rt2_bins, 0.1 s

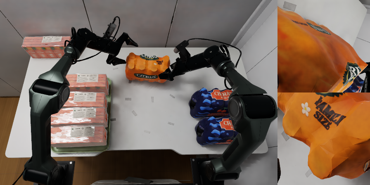R 420 -155 149, 17 63 -76, 70 -62 -36, 100. L 502 17 173, 13 -79 -60, 34 -53 77, 100. Camera 2 -2 862, 40 -3 -92, -1 -100 2

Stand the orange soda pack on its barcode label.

0 130 128 126 127 127 128 0 130 127 127 128 128 127 1
